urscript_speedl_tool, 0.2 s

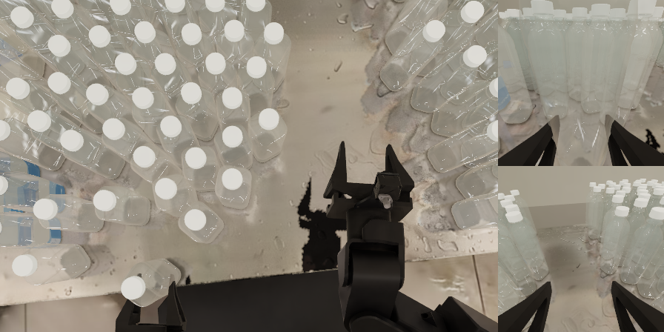R 164 687 134, 6 25 97, 100 1 -6, 62. L -143 778 -49, 3 9 100, 100 -3 -2, 47. Camera 872, 0 99 16, 100 0 0

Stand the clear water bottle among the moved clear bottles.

speedl(in_tool([0.031, 0.057, 0.165, -0.90, 0.00, 0.21]), a=5) # right
rq_move(97) # right
speedl(in_tool([-0.025, -0.183, 0.042, 0.69, -0.02, -0.05]), a=5) # left
rq_move(164) # left
